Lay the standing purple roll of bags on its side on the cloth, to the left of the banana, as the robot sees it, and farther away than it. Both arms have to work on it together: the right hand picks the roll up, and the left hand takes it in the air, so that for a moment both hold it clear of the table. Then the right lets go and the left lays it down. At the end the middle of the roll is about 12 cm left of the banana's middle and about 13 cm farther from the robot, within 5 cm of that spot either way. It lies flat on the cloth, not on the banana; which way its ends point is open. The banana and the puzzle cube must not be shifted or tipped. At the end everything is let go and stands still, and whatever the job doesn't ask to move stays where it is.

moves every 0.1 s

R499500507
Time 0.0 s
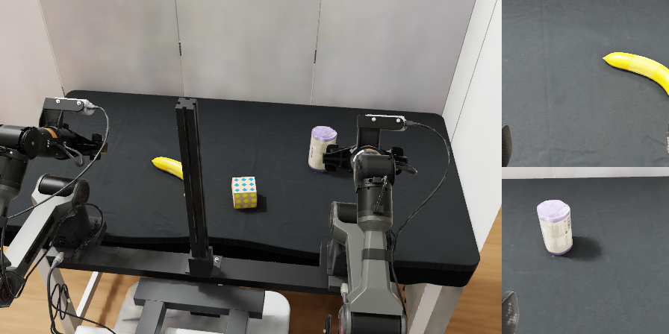C542 R559688467511558581599494491100 L409692477522566572597492478100

R499500515499498500500
R497501531498496500500
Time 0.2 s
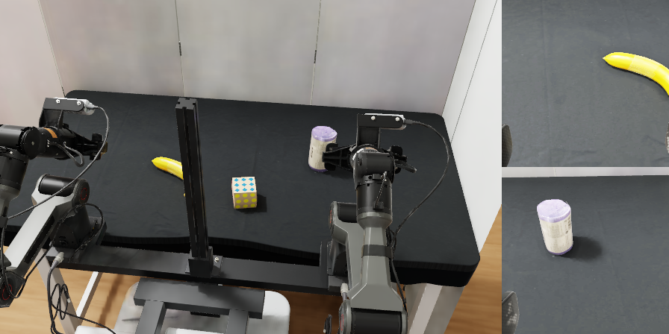C542 R559688469510559580600494492100 L409692477522566572597492478100

R496502543498495500500
R493508556498494500500
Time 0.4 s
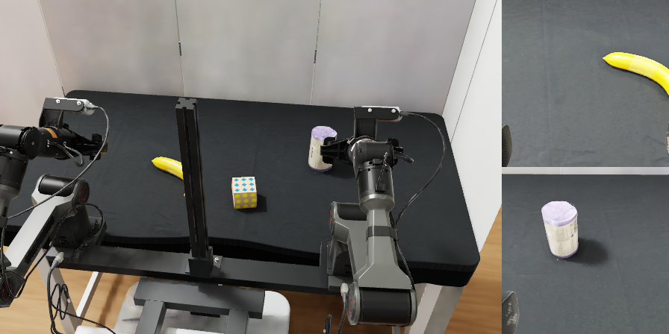C542 R557690476507561579600494496100 L409692477522566572597492478100

R490514564498493500500
R488525566498493500500
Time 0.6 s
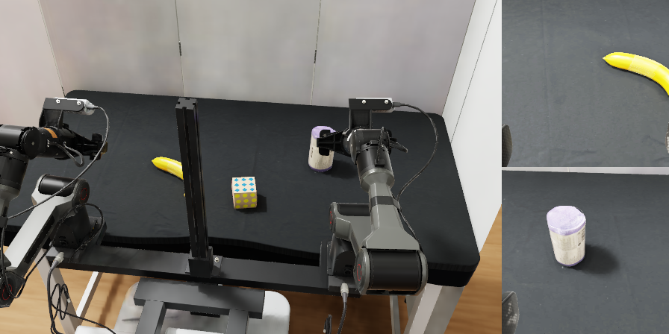C542 R556693486504564577600494500100 L409692477522566572597492478100

R487532564498493501500
R487535553498494501500
